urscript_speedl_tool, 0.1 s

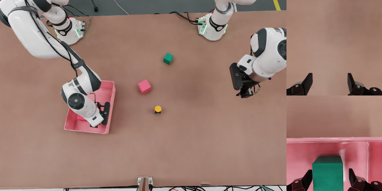R -288 1016 219, 1 100 0, -9 0 -100, 73. L 472 842 333, 0 100 0, -3 0 100, 70. Camera 1054, -2 94 33, 100 2 0

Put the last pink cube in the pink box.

speedl(in_tool([-0.002, -0.002, -0.031, 0.00, 0.00, 0.00]), a=5) # right
rq_move(43) # right
speedl(in_tool([0.000, 0.000, 0.000, 0.00, 0.00, 0.00]), a=5) # left
rq_move(54) # left
